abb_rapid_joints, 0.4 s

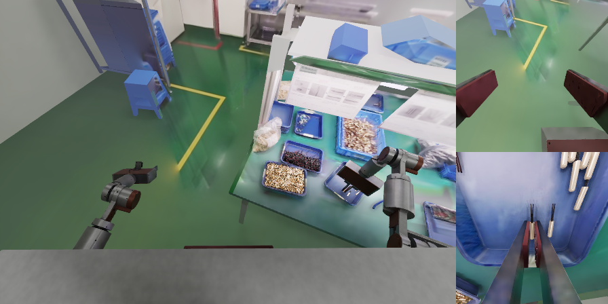R joints 120 -71 -70 -58 6 92 21, 458 -580 22, 0 0 -100, -74 -67 -1, 5. L joints -81 -90 104 -100 15 45 -19, 549 406 78, 73 -1 -68, 0 -100 2, 84. Torso joints 192. Base. Camera 62 2 886, 59 0 -81, 0 -100 0
T_ROB_R: MoveAbsJ [119.5,-70.9,-69.7,-57.8,5.8,91.9,21.2], vmax, fine, tool0;
T_ROB_R: g_MoveTo 4.9;
T_ROB_L: MoveAbsJ [-80.7,-90.1,103.8,-99.8,15.1,45.3,-19.4], vmax, fine, tool0;
T_ROB_L: g_MoveTo 84.0;
Set_torso [192.5];
Set_base [0.0,0.0,0.0];

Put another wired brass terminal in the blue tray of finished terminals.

T_ROB_R: MoveAbsJ [119.5,-70.9,-69.7,-56.9,5.8,91.0,21.1], vmax, fine, tool0;
T_ROB_R: g_MoveTo 1.2;
